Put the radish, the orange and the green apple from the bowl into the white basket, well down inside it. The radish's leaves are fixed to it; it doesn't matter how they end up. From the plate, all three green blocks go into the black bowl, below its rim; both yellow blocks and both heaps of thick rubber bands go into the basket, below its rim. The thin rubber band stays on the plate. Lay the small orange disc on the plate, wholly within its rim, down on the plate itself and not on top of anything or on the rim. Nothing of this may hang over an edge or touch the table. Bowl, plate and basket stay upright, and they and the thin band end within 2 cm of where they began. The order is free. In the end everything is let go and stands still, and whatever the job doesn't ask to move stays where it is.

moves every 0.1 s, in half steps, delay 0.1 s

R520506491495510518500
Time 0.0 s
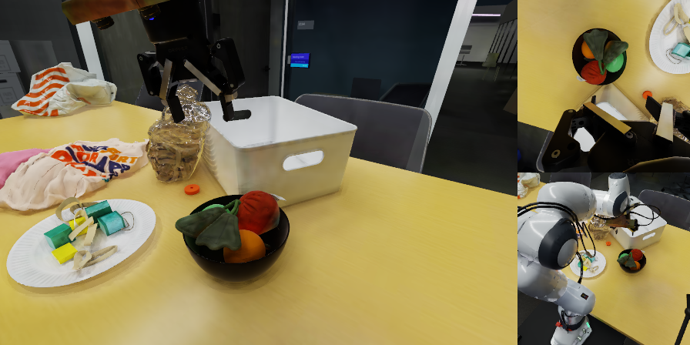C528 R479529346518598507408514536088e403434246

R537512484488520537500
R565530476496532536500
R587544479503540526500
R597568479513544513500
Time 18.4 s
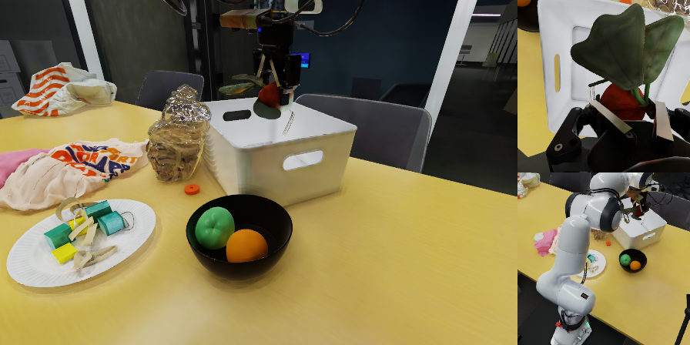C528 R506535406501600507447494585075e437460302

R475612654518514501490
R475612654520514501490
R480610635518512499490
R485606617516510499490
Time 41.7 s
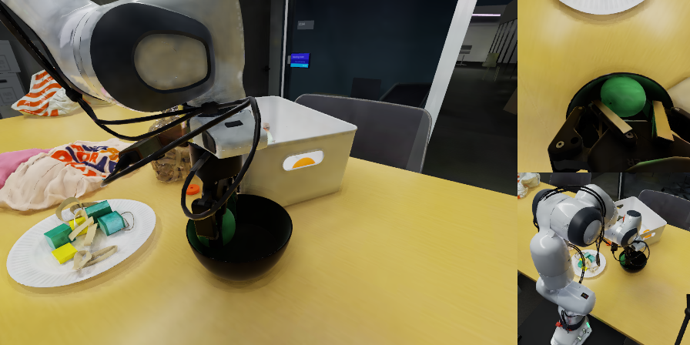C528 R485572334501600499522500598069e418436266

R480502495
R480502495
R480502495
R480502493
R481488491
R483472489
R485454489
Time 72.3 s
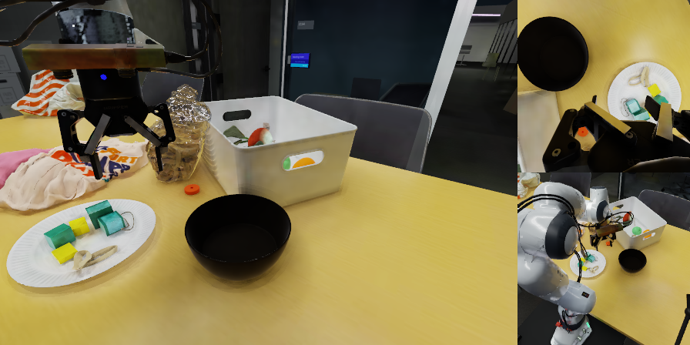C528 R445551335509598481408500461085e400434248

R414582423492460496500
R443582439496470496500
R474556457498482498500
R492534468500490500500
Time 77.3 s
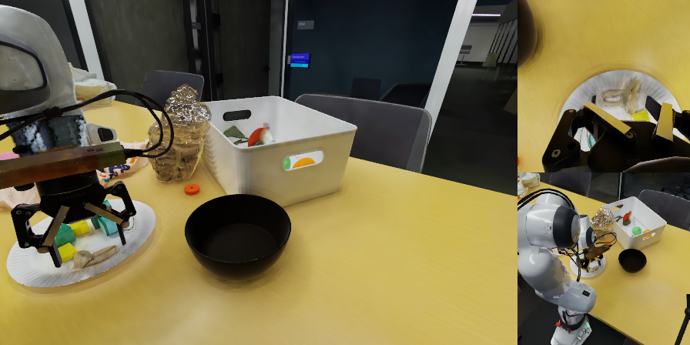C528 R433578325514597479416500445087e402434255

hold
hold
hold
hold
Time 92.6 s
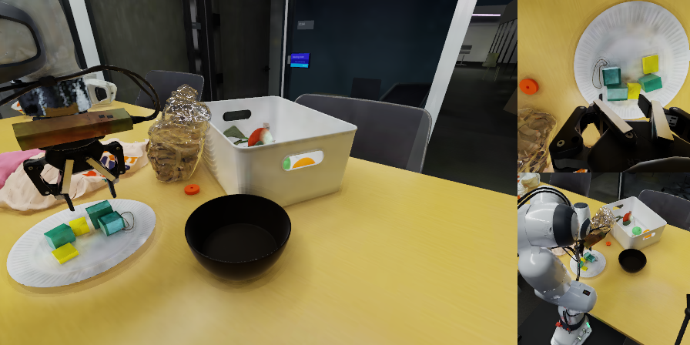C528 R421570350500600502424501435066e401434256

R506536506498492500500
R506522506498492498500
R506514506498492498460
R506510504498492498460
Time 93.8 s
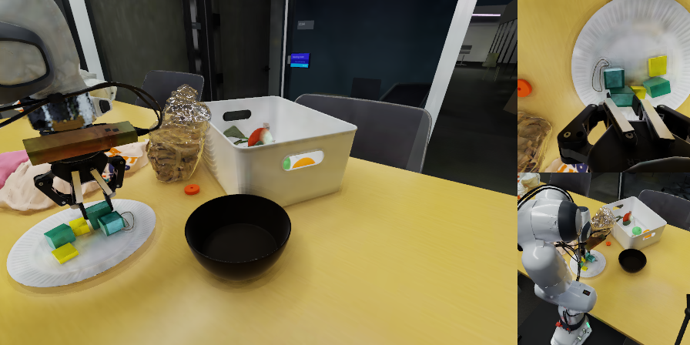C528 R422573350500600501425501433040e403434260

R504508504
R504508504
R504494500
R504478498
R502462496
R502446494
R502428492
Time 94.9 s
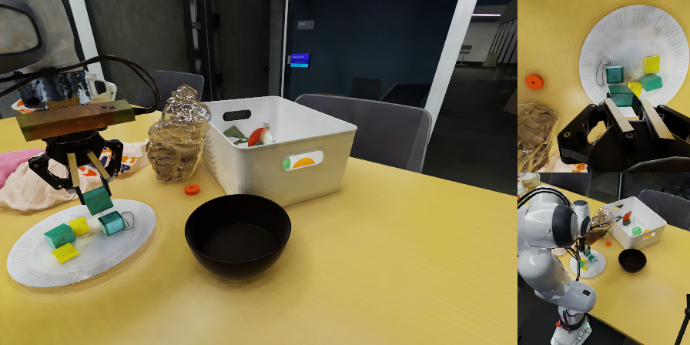C528 R422564351502600502426502433040e400434254

R495478488
R495484488
R495484488
R495484488
R495484488
R495484488
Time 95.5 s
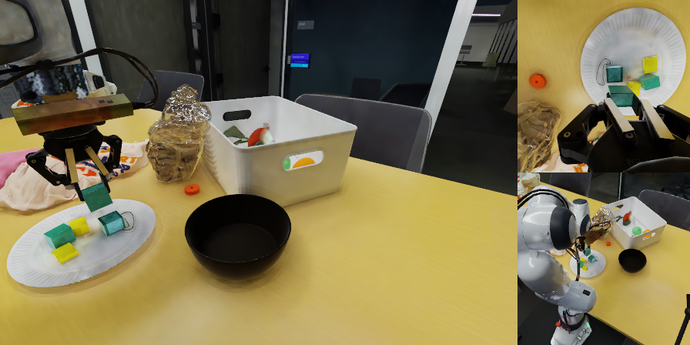C528 R423563350502600501426502433040e400434252

R496484492
R496486496
R496490500
R496496500
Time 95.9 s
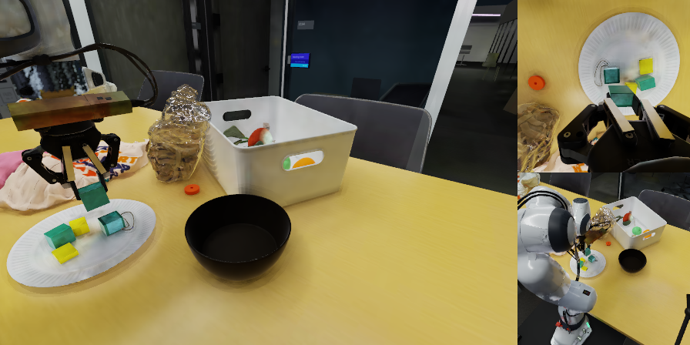C528 R422561349500600501426501433040e399434250

R498500502
hold
R498504502
R498504502
R498504502
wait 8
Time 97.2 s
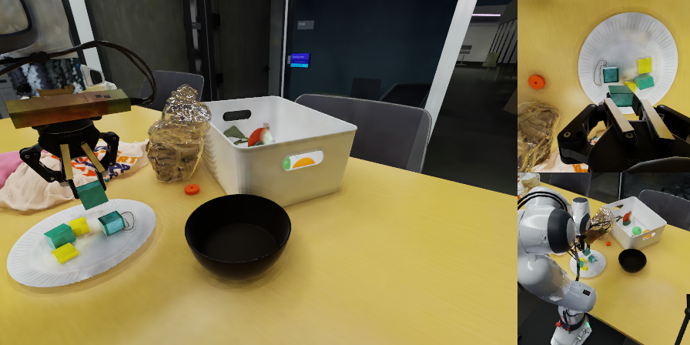C528 R422561349500600500426500433040e399434250

hold
hold
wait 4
R532486492500492500490
R563474482500484500490
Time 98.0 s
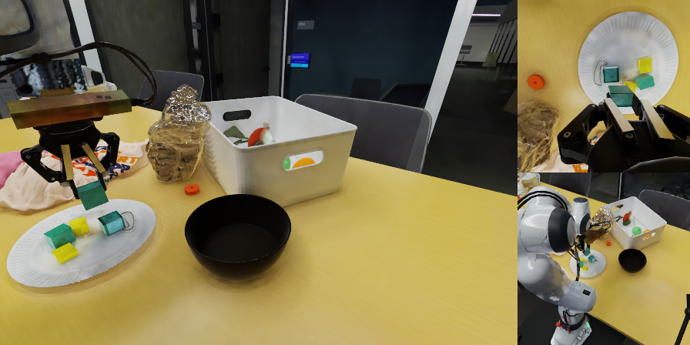C528 R422561349500600500426500432040e400434250

R603458472500474500490
R630446459498466498490
R644440452498460496490
R647438448498458496490
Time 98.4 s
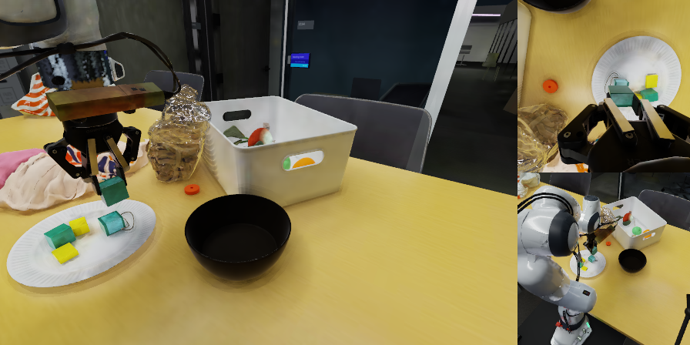C528 R439556346498600501437500422040e402434248

R645446448498460496490
R645452448498464496490
R645466448498464496490
R645478448496462496490
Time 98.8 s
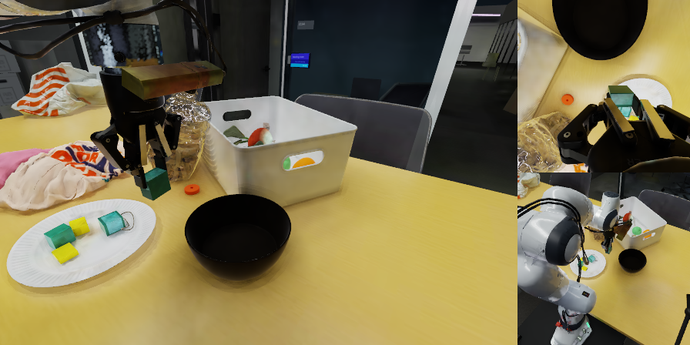C528 R463548339498600503454502411040e405434247

R638508452496464496490
R630532459494468496490
R589558473494478496490
R555572489494486496490
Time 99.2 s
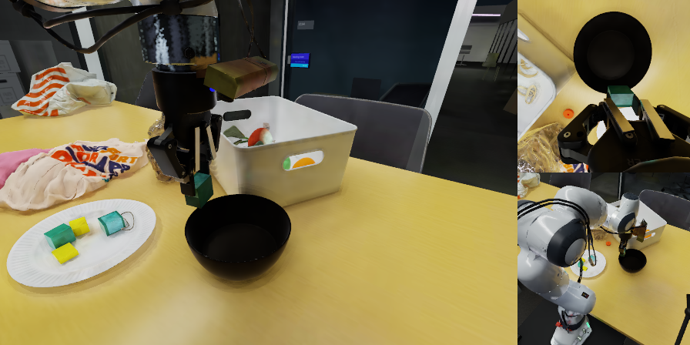C528 R480552333498600502466501406040e410434251

R526576501496492496490
R514572505498494496490
R508568504500496496490
R502566502
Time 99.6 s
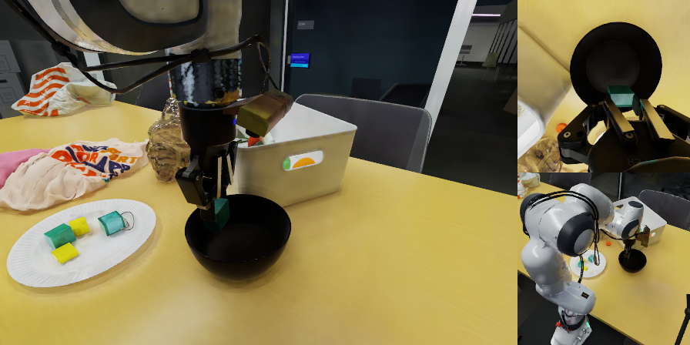C528 R483563333499600499468499405040e414435259

R498558500
R496550500
R496532502
R496518502
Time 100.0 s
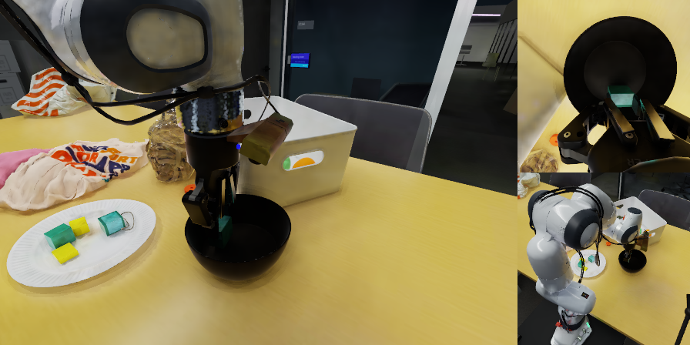C528 R483570333499600498469498405040e417435263

R496508502
R494502502
R494502502
R494502500
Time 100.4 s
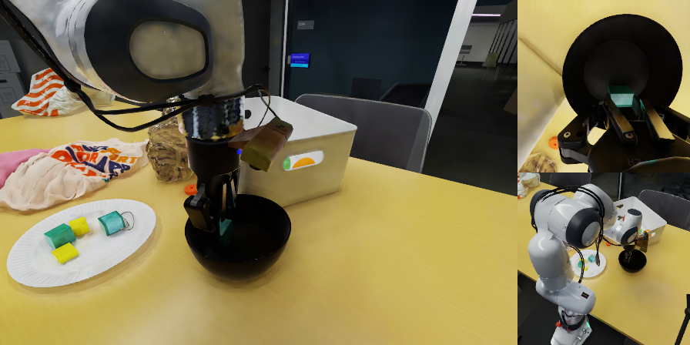C528 R483570333499600499469499405040e417436264

R494502498
R494502498
R494502498
R494500498
R494500498
R494500498
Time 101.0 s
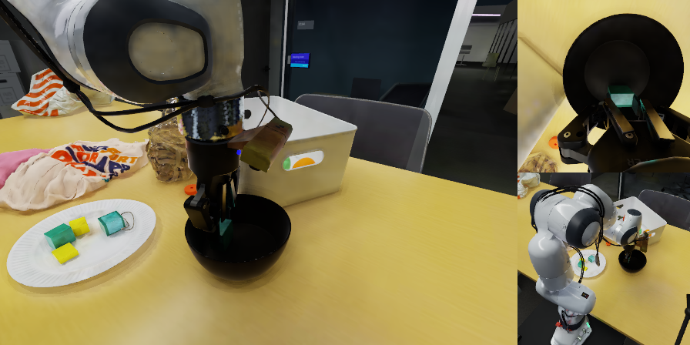C528 R483570333499600499469499405040e417436264

R494500498
R494498498
R494498498
R496496498
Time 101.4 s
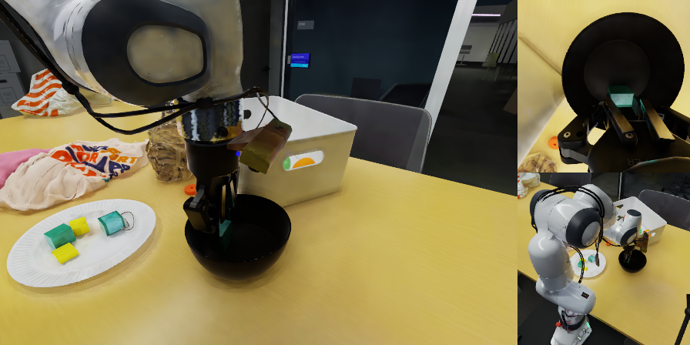C528 R483571333499600500469500405040e417436264

R496496500
R496496500
R496496500
R496496498
R496496498
R496496498
R496496498
R496496498
R496496498
R496496498
R496496500
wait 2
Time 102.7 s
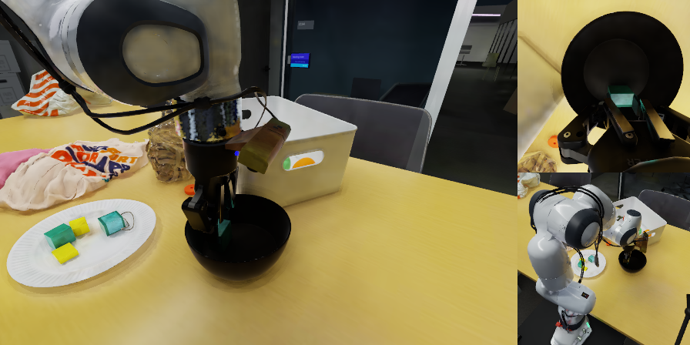C528 R483570333499600500469500405040e417435263

hold
hold
hold
R500502500500500500516
R500502500500500500516
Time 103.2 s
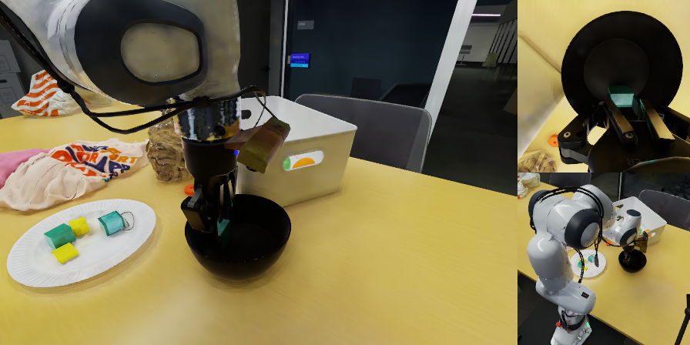C528 R482570333499600500469500405042e417435263

R500502500500500500516
R500500500500500500510
hold
hold
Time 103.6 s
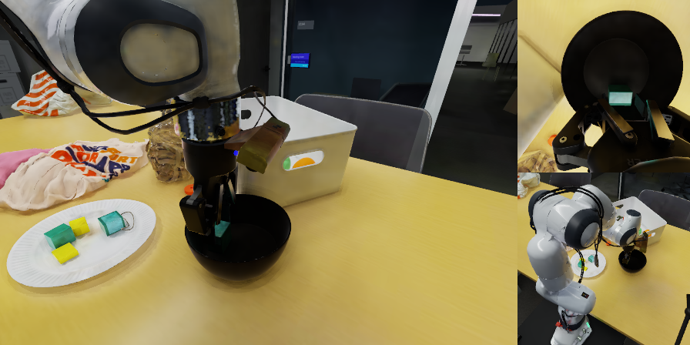C528 R482570333499600500469500405056e417435263

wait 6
R500472500
R500442500
R478416505498506500500
R456398506496514500500
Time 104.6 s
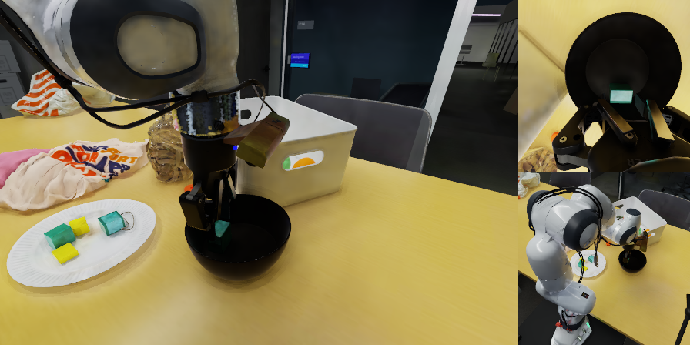C528 R481564334499600502469502405056e414435259

R417418513496524500500
R387444518494530498500
R365476518494536498500
R353498516492540498500
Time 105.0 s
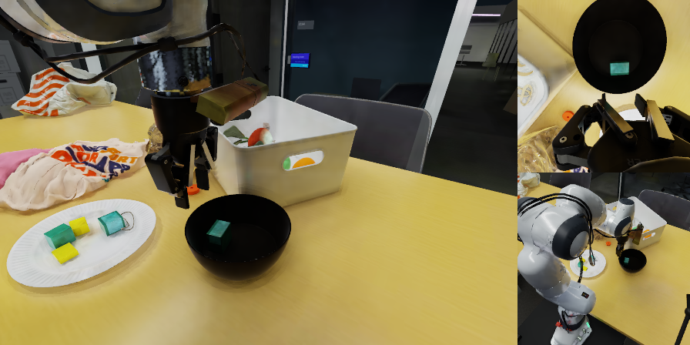C528 R465556340500600503457502410056e407434251

R351510514492542500500
R353512518494542500500
R355510520496542500505
R359510524498540500505
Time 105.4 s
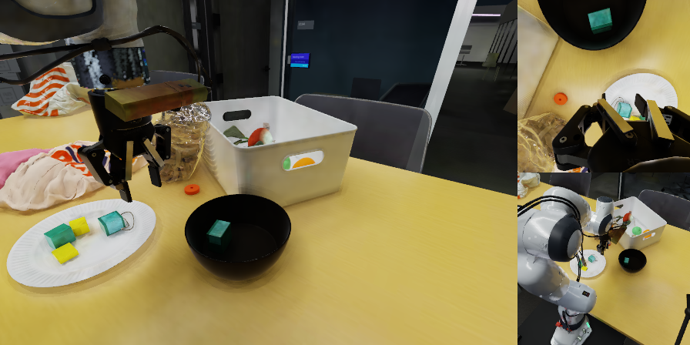C528 R444557343499600501444500417056e403434248

R393526518498532500505
R429544514500526498500
R468538506500518498500
R490530503498514500500
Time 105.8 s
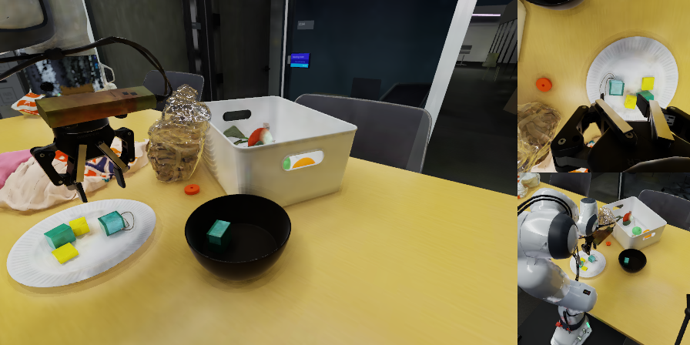C528 R429562345500600501435501424061e401434247

R498516506498510500500
R500510508498508500500
R500506508498508500500
R500506508498506500500
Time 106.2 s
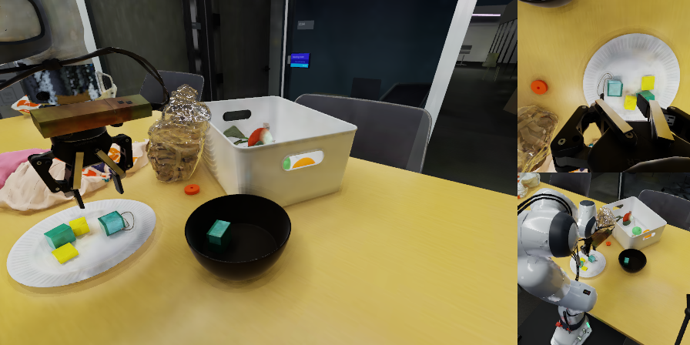C528 R429563345500600501434500425061e401434248

R500506508498506500500
R500506508498506500500
R500506508498506500500
R500506508498506500500
R500506508
R501504510
R501502510
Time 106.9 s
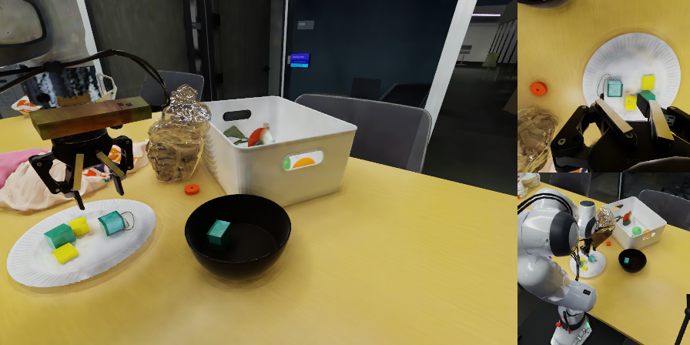C528 R429564345499600500432500427061e401434249

R502500508
R502498506
R502496504
R502496502
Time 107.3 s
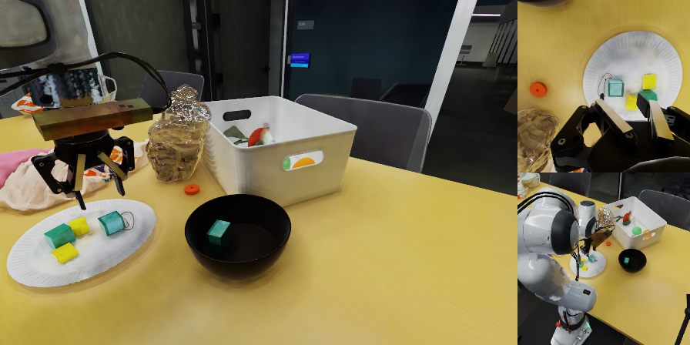C528 R429564346499600500432500427061e402434250

R502496502
R502496502
R502496502
R502496502
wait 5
R504528498500498500500
R506554498500496500500
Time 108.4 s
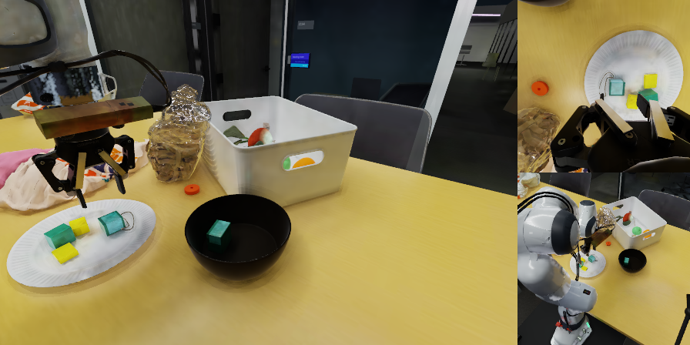C528 R429564346499600500432500427061e402434251

R506568498
R504572496
R502562494
R502552494
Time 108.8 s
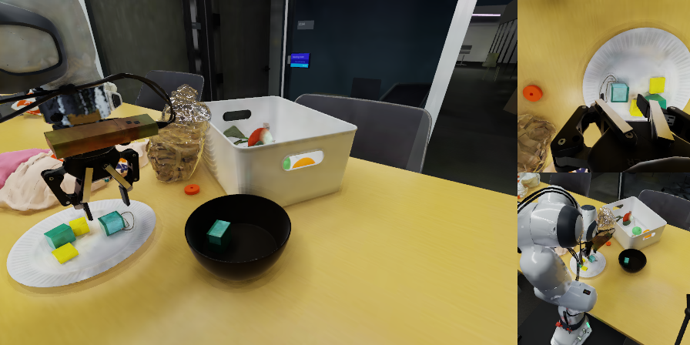C528 R430572346499600500432499427061e404434257

R502532496
R502518496
R502508496502496498460
R502504496502496498460
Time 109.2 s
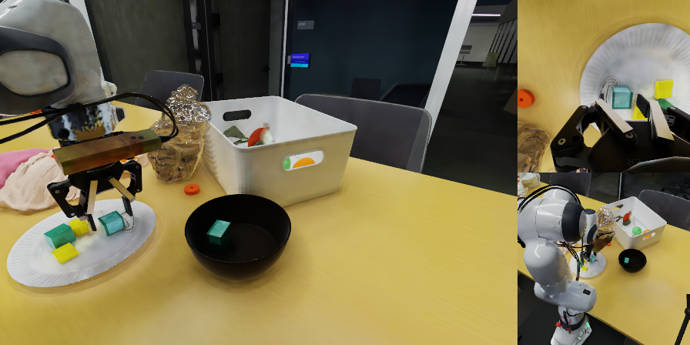C528 R430576346499600499432499427059e406434261

R502502496502496498460
R502502496502498500460
R500502496502498500460
R500502496502498500466
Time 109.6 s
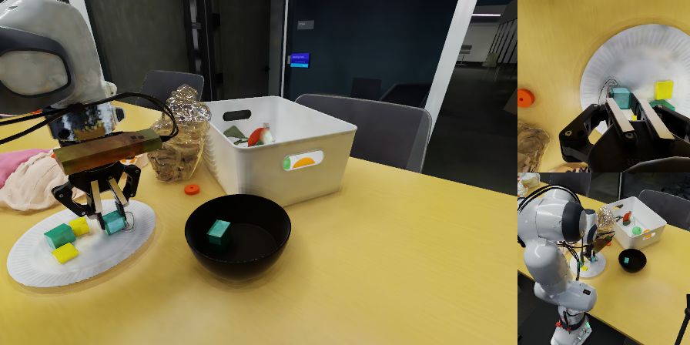C528 R430576346500600499433499426034e406434261

R500502496502498500466
R500502496502498500466
R500502496
R500502496
R500502496
R500502496
R500488494
R499472490
R499456488
R497442486
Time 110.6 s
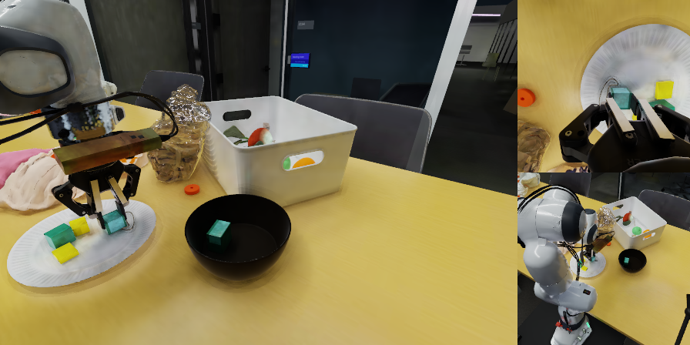C528 R430575347500600500433500426034e405434259

R497428482
R495420482
R495436484
R495454488
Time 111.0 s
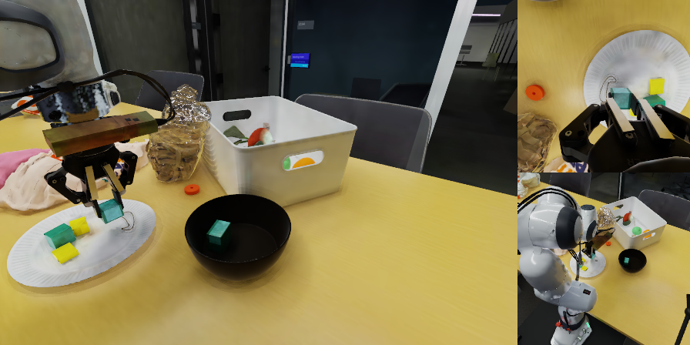C528 R430566346501600501433501426034e403434253

R495472488
R495484488
R495488490
R495490490
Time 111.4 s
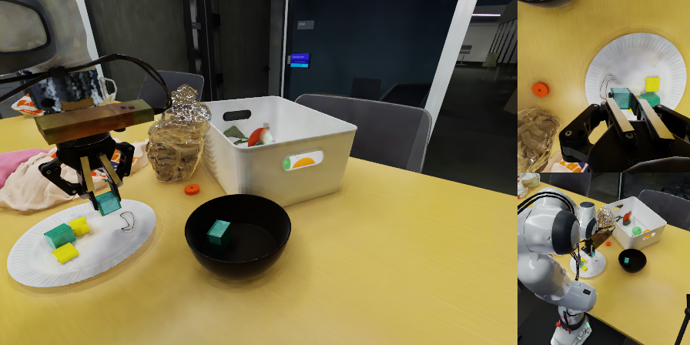C528 R430565346501600501433502426034e402434250

R495490490
R495490490
R495488490
R495490490
R496488494
R496488494
R496488496
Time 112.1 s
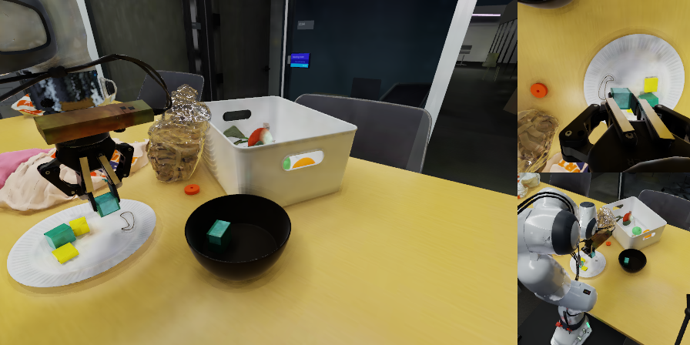C528 R430565345501600501433501426034e402434250

R496488496
R496488496
R498488496
R498490496
R498490498
R496492498
R496492498
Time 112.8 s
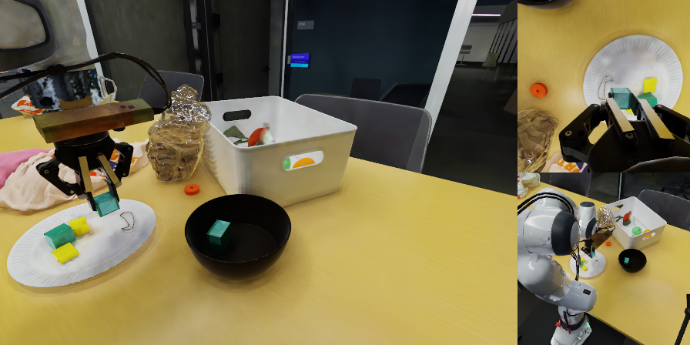C528 R430564345501600500433501426034e402434249

R496492498
R496492500
R496492500
R498494500
R498494500
R532482492500494502490
R565472484500486502490
R607460474500480502490
R634452468500476500490
R650448466498472498490
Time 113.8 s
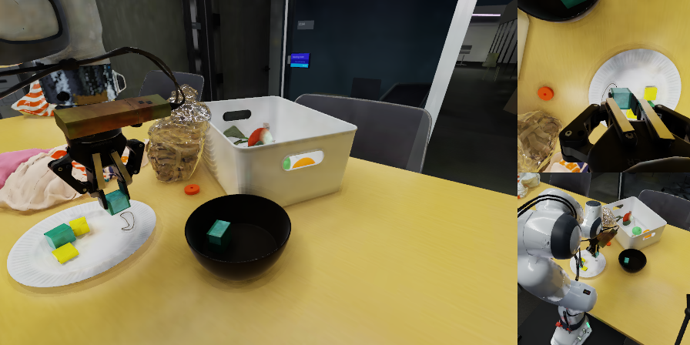C528 R442561342499600501439500420034e403434247

R652448465498468498490
R652452465498466498490
R652456467496464498490
R654464467496468498490
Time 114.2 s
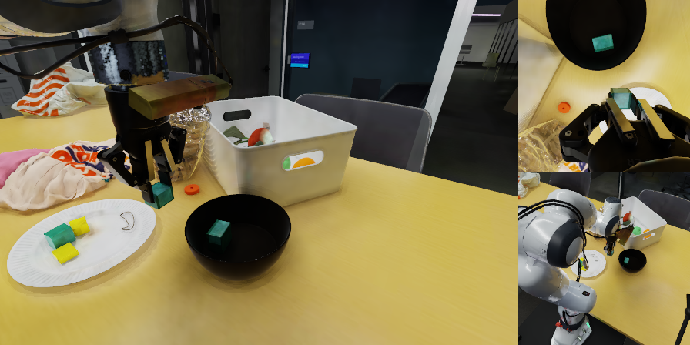C528 R464553336500600502453502412034e406434246

R657474469494474500490
R653504471494476500490
R651528474492476500490
R607560486492482500490
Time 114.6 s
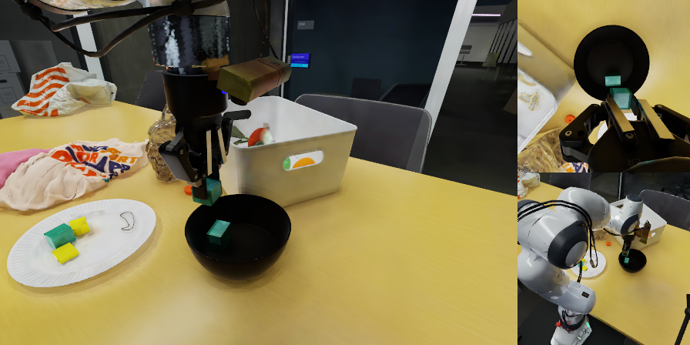C528 R485550330499600503465503406034e411434250

R566580498494488498490
R533586512496494498490
R517582517
R511576515
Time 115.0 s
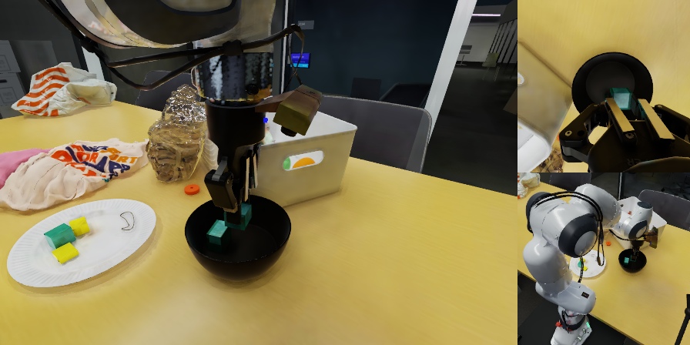C528 R493560328499600499469499405034e417435259

R507574514
R505566512
R505558510
R505540510
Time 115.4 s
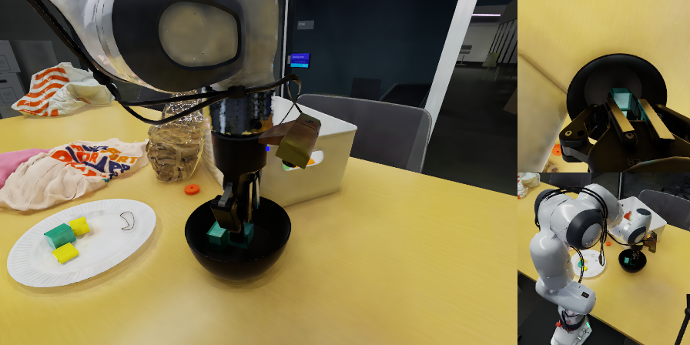C528 R493569329499600499469498405034e420436265

R503526510
R503516510
R501510510
R501510510
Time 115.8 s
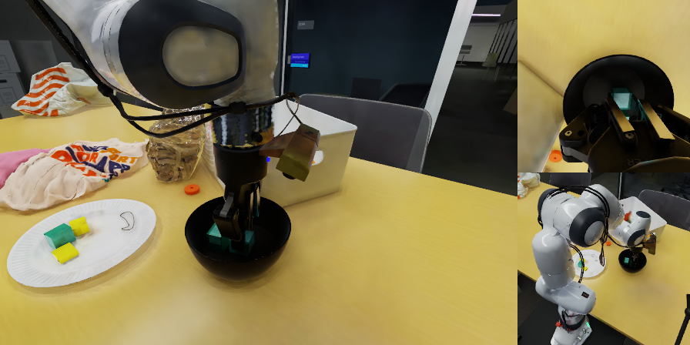C528 R493571329499600499469498405034e421437267

R501510510
R501510510
R501510510
R501510510
R500510508
R500508504
R502504502
